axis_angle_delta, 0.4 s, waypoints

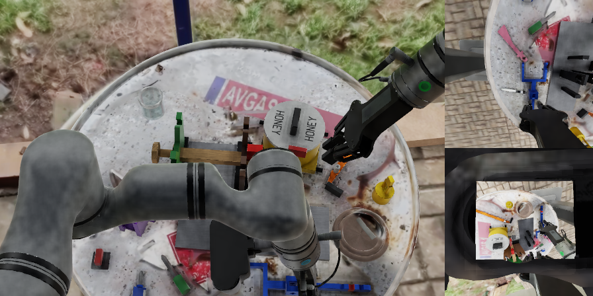R 394 -105 204, -12 51 -85, -97 12 21, 15. L 265 -96 28, 0 -26 -97, 100 0 0, 23. Camera 12 29 846, 51 2 -86, 4 -100 0

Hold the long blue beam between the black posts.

right position: 0.0 0.0 0.0; rotation: 0.28 -0.58 -0.76 0.1; gripper: 1.5
left position: -0.1 -0.3 -0.8; rotation: -0.68 0.54 -0.49 0.2; gripper: 2.4
